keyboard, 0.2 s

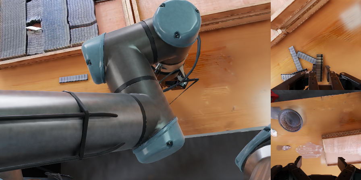R 379 301 353, 1 88 48, -100 0 2, 88. L -4 680 315, -12 99 11, 88 16 -46, 26. Camera 713, -8 91 40, 100 9 0

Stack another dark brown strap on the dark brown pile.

L> a2 f7 w1 i2 l2 x1
